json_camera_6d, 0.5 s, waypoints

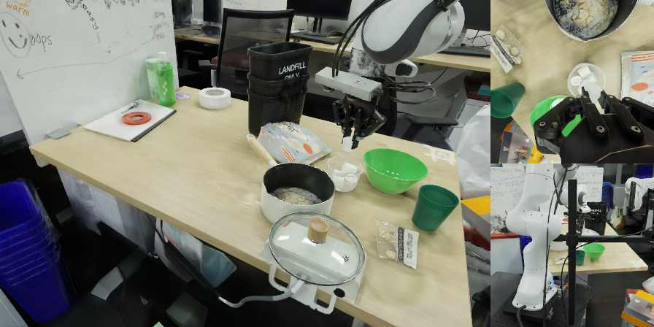R 257 -54 707, -3 84 55, -57 -46 68, 22. Camera 465, 4 -84 -54
{"arm": {"position": [0.257, -0.054, 0.707], "rotation": [-0.818, 0.295, -0.494, -0.575, -0.462, 0.675], "gripper": 0.022}}

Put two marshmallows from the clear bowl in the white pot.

{"arm": {"position": [0.117, 0.002, 0.624], "rotation": [-0.812, 0.292, -0.506, -0.583, -0.460, 0.670], "gripper": 0.023}}
